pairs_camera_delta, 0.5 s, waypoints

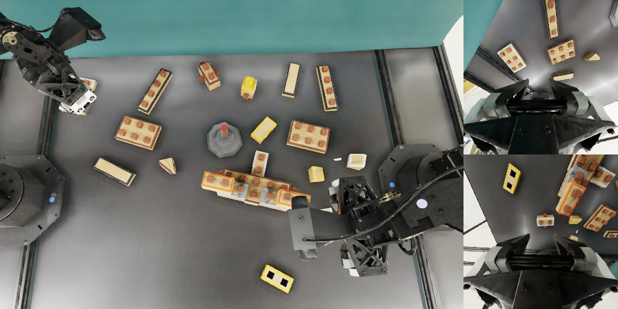R 205 134 557, 2 30 95, -10 -95 30, 60. L -320 -115 616, -1 27 96, 78 61 -17, 50. Camera 704, 1 -29 -96

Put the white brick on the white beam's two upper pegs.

R: position x=+9 y=+12 z=+90 rotation rx=+0.5 ry=-1.5 rz=-2.9 grip=+1 | L: position x=+0 y=+0 z=+0 rotation rx=+0.1 ry=-0.1 rz=+0.0 grip=+1
